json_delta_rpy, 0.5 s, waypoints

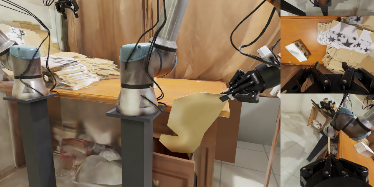R 50 -562 73, 9 81 -58, 79 30 54, 3. L 371 338 420, 45 -1 -89, 0 100 -1, 88. Camera -584 -548 211, 89 39 -21, 40 -92 0

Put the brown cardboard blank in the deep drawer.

{"right": {"position": {"x": 62.1, "y": 101.3, "z": -198.8}, "rotation": {"roll": -0.7, "pitch": -19.6, "yaw": -7.8}, "grip": 0.00}}
